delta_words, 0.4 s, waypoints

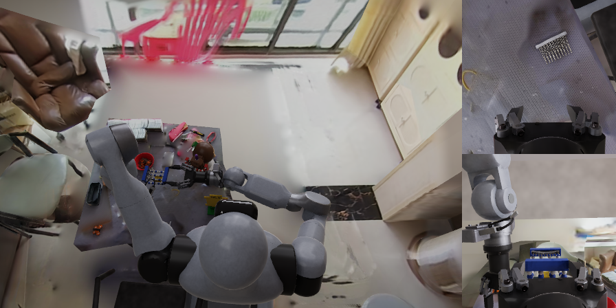R -270 1051 529, -100 0 8, 8 1 100, 71. L -385 1226 428, 3 100 2, -44 3 -90, 72. Camera 1291, 1 86 52, 100 -1 0

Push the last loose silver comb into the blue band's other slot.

R right 0 tipaway 0 close 16 L right 35 up 1 near 28 ccw 11 tipleft 1 open 1
